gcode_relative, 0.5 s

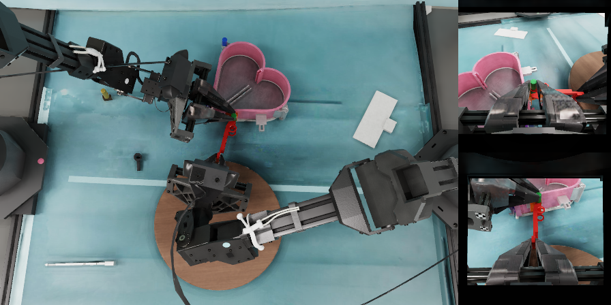R 23 31 43, 86 -19 -47, -22 -98 0, 5. L 106 11 72, -19 -94 -27, -98 20 -3, 10. Camera -184 37 815, 27 -3 -96, 2 -100 4

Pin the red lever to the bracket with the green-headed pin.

T1 G91 G1 X0.0 Y0.0 Z0.0 A0.0 B0.0 C0.0 S0.0
T2 G91 G1 X-2.2 Y0.4 Z-0.3 A-0.4 B0.1 C-0.1 S24.5
